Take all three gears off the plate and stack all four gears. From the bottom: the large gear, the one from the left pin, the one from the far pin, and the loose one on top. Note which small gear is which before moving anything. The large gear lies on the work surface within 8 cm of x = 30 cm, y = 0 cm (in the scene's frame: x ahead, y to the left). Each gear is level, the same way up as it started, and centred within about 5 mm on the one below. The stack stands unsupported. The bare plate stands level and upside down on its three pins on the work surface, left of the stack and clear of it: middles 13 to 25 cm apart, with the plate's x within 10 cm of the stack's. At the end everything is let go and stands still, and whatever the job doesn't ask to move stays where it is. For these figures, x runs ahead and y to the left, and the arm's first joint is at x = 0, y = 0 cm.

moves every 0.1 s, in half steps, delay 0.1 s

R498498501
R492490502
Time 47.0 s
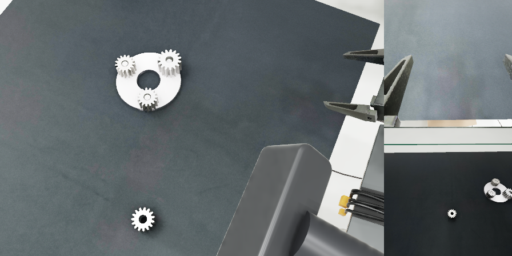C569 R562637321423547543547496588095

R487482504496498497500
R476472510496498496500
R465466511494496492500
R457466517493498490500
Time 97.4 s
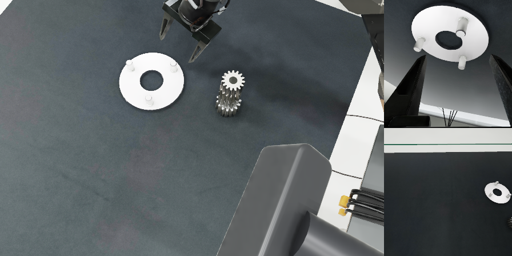C569 R493651346464592486576520438065

R497514499487528491500
R497516499485530487500
R499514498487530487500
R497512499487530487500
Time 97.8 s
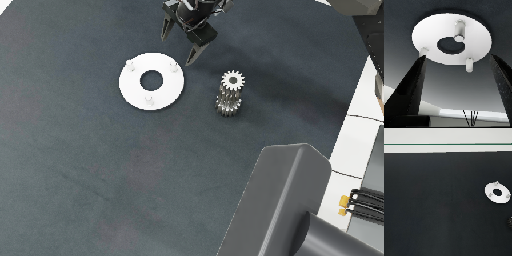C569 R493653346468593484561508421065

R499510498488530488500
R497506499495518494500
R501504497
hold
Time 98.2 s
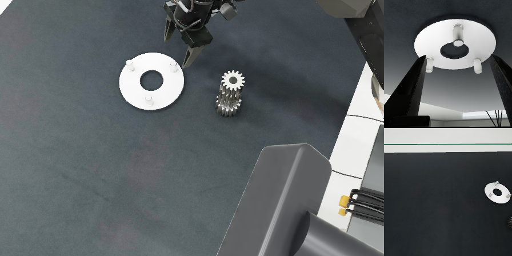C569 R493654346470594483550500413065

hold
hold
R493512495494502510475
R488526490487506520475
R496524493491504513486
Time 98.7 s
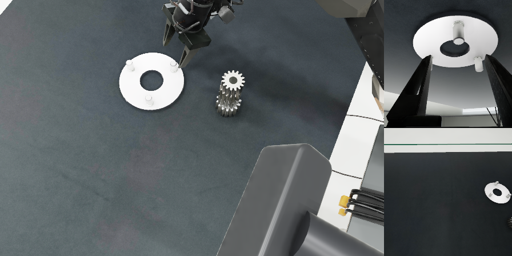C569 R490657344464591479549500413042

R504520498496502506500
R498516501497502508500
R502518499496502506500
R504518500496502506500
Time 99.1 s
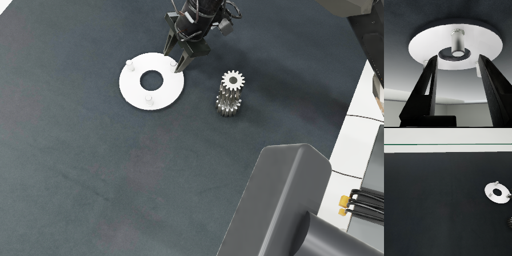C569 R490661344460589478548500412041

R502516499498502505500
R503514501497502504500
R500512500497502504500
R500516500497502504500
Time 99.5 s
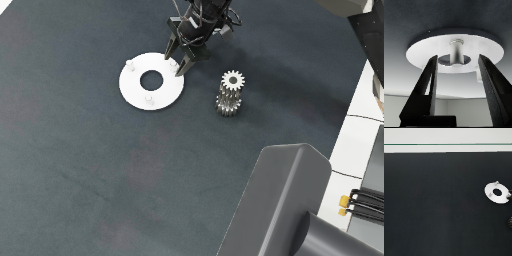C569 R490664344456587477547500412041

R502512499
R503506501
R503502501
R501502502
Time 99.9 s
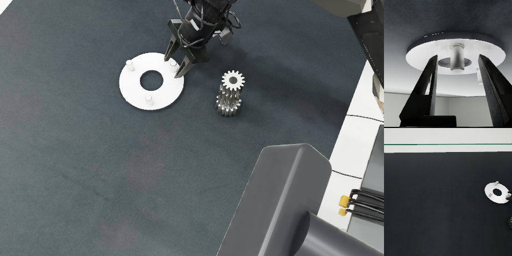C569 R490665344455586476547500412041

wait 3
R501502502500500500460
R501500502500500500460
R500500500500500500475
R500500500500500500488
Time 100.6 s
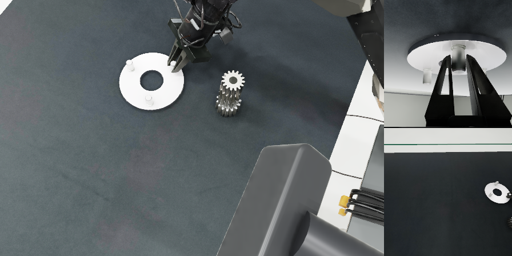C569 R490665344455586476546500411013

R502500499500500500488
R502500499500500500488
R500488500
R500476500
R502462499
R498448501
R491454504503500505490
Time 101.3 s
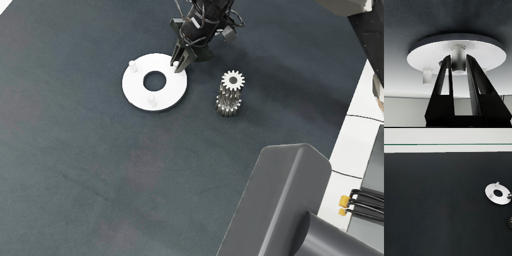C569 R493663343459588474546495411013

R486464507504500509490
R488476504504500507490
R492482502503500505490
R492482502503498505490
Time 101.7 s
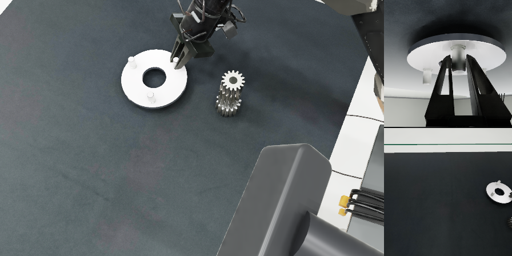C569 R492661343458587475546497411013

R492482502501498506490
R492484502
R495490503
R496494502
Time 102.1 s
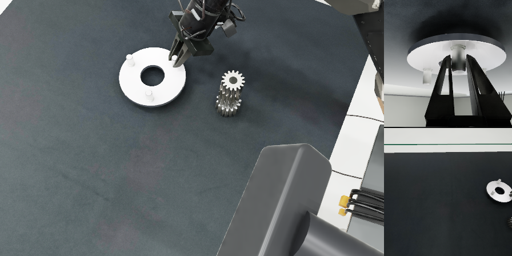C569 R491659344456587476546498411013

hold
hold
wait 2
R492498493506492504490
R484494486512482505490
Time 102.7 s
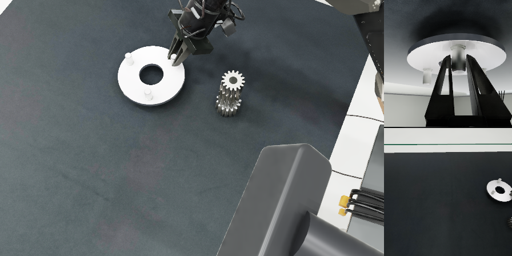C569 R491659344456586476547500412013

R475490477518472509490
R469486473519468511490
R470484470520468513490
R471484472520468513490
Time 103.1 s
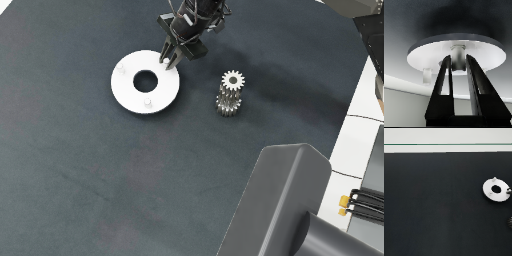C569 R485656339455586478567516428013

R474484470520468513490
R474482470520468513490
R478482469518468513490
R478480469519468515490
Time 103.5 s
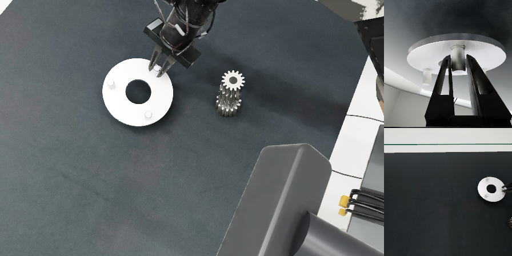C569 R481654334453586478579529446013

R480480470521468514490
R484482468521468514490
R487484464519470515490
R488484466519470515490
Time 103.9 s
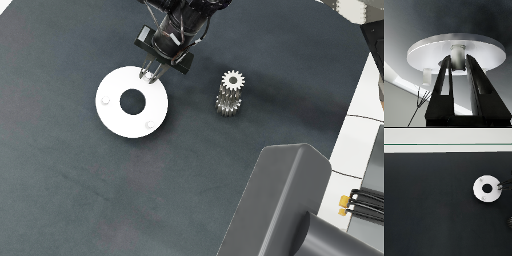C569 R478651328449584479585544470013

R489482465520470517490
R489482465520470517490
R493482463521470516490
R492482466522472518490
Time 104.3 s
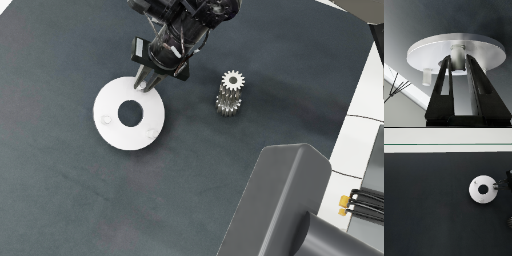C569 R476648322445581479583556497013

R494482465521472519490
R494482465521472519490
R496482464521474519490
R496482464521474521490
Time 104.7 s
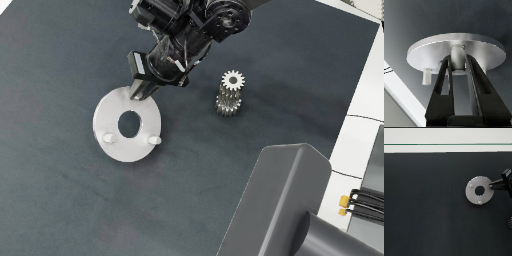C569 R475645316439577479573564523013

R497482463521474521490
R497482466521476521490
R497482466524476522490
R497484466525476523490
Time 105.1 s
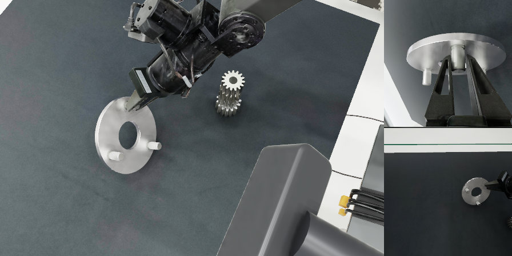C569 R474642310433571480557567547013

R498486465522478522490
R498486465522480522490
R498486465525480523490
R498488465525480523490
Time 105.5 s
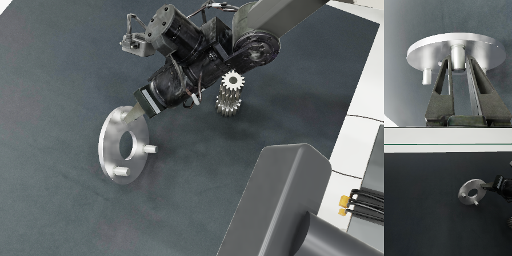C569 R473640303426564480537564567013

R499490467523482524490
R499492467524482526490
R499494467526484525490
R499496467526484525490
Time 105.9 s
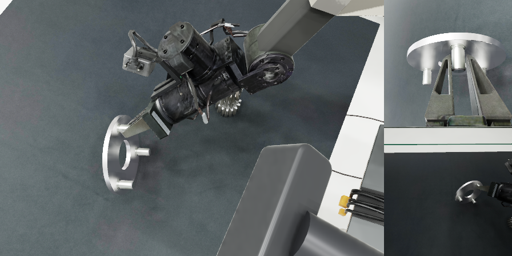C569 R473638297418554480516555582013

R497498466526486525490
R497504466527488522490
R498510465527488522490
R498514465528488524490
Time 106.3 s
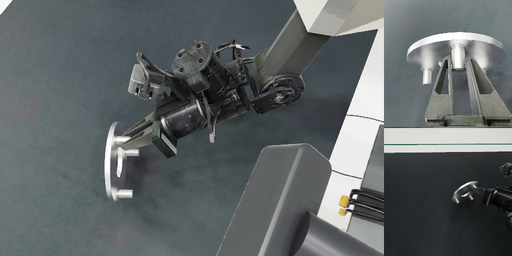C569 R472637292411542481498538593013

R497520466528490524490
R497524466524492522490
R499522476515496513490
R499520480513496509490
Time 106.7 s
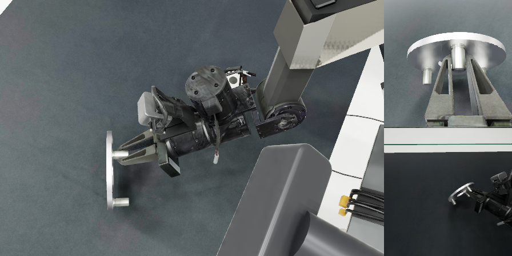C569 R471639287407532481488520597013

R498512483515498513490
R496510482514498515490
R498514483512498510490
R500516482511498508490
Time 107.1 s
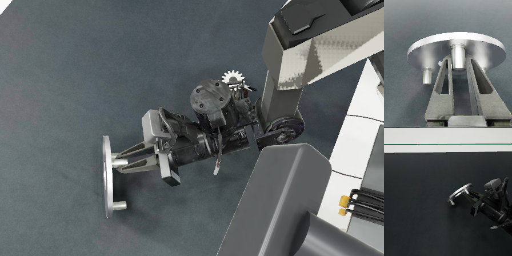C569 R470641285405526482484509598013

R498512483512498512490
R499510485511498513490
R501510488505500506490
R503508492
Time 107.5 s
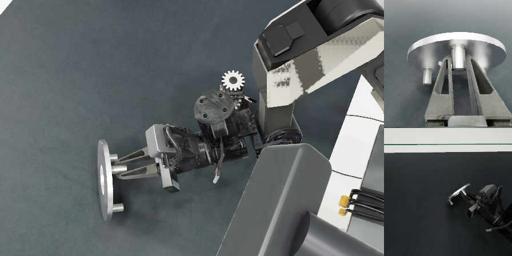C569 R470642282404521483482500598013

R502500495
hold
hold
hold
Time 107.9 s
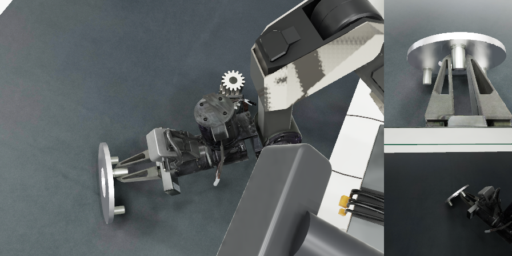C569 R470642282404520483482500598013

hold
R514516502502500495508
R530530505502500490500
R538536508504500485500
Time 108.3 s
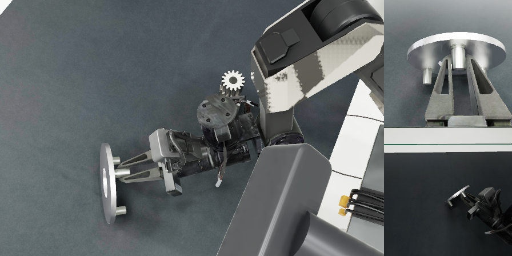C569 R472643282404521483483500598013

R540544509504500480500
R538548508503500479500
R538552508505500478500
R536560509505500478500
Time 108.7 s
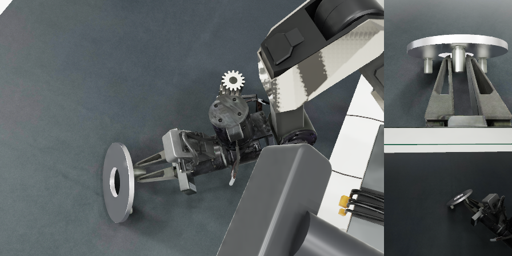C569 R478647283405527483482500598013

R536564509505500475500
R533560508505500478500
R532560506505500478500
R530560505503500479500
